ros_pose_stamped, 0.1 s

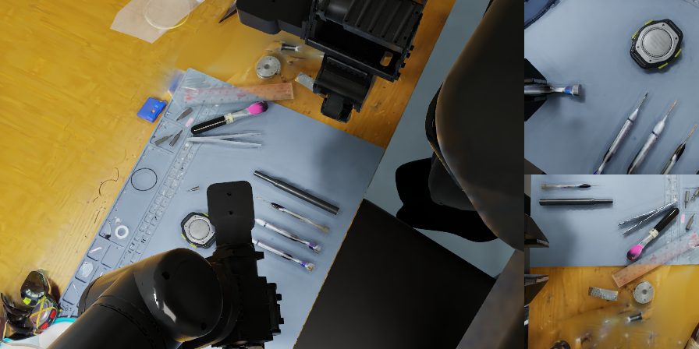R 268 -158 111, 0 0 -100, 14 -99 0, 27. L 228 115 19, 0 0 -100, -77 -64 0, 9. Camera 147 192 962, 17 -25 -95, -83 -56 0
right_pose: {position: {x: 0.2679, y: -0.1580, z: 0.1107}, orientation: {x: 0.998, y: 0.070, z: -0.001, w: 0.000}}
right_gripper: {position: 0.0269}
left_pose: {position: {x: 0.2281, y: 0.1146, z: 0.0193}, orientation: {x: -0.905, y: 0.425, z: -0.001, w: 0.001}}
left_gripper: {position: 0.0087}

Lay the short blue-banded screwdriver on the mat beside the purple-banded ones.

right_pose: {position: {x: 0.2679, y: -0.1582, z: 0.1108}, orientation: {x: 0.998, y: 0.070, z: 0.000, w: 0.000}}
right_gripper: {position: 0.0278}
left_pose: {position: {x: 0.2270, y: 0.1150, z: 0.0321}, orientation: {x: -0.905, y: 0.425, z: -0.001, w: 0.001}}
left_gripper: {position: 0.0000}
